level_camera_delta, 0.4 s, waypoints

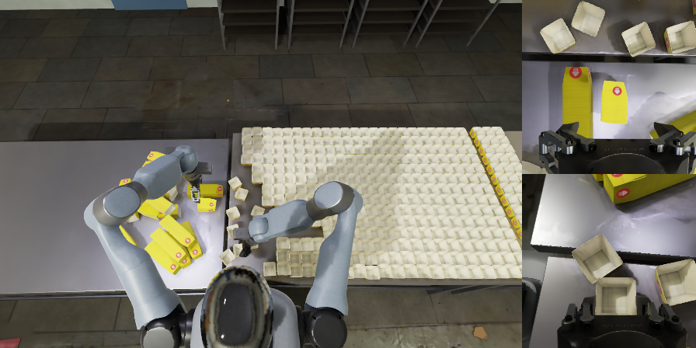R -103 1286 327, -34 94 -4, -10 0 100, 54. L -288 1157 558, -1 100 0, 3 0 -100, 103. Camera 1328, 0 87 50, 100 0 0

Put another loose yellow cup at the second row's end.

R501443501500500499498 L500500500500500500501
